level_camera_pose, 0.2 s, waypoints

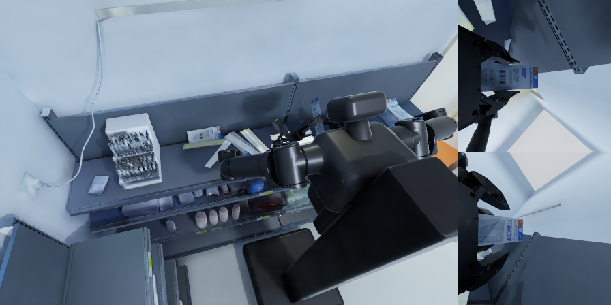R 459 816 900, -82 -43 38, -14 79 60, 103. L 447 841 864, 76 -28 59, 17 -79 -59, 76. Camera 1027, 0 80 60, 100 0 0
R615704475418457538486579560103 L612710466576472559517421441076

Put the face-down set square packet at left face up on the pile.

R611704475418456538486579560099 L612710466576471559516421441062
